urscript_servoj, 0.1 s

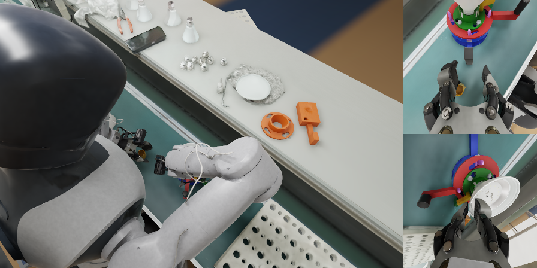R joints 31 -81 -51 -119 -31 0 36, 319 -26 144, 26 20 -94, 77 54 33, 13. L joints 166 69 -86 -123 -15 27 63, 247 161 110, 46 -64 -62, -82 -58 0, 51. Camera 64 -334 1065, 38 35 -85, 68 -74 0
servoj([0.5408, -1.4120, -0.8940, -2.0719, -0.5476, 0.0013, 0.6250]) # right
rq_move(228) # right
servoj([2.9008, 1.2037, -1.4984, -2.1428, -0.2606, 0.4689, 1.1029]) # left
rq_move(146) # left

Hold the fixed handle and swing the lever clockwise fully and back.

servoj([0.5433, -1.4132, -0.8919, -2.0688, -0.5438, -0.0042, 0.6244]) # right
rq_move(255) # right
rq_move(144) # left
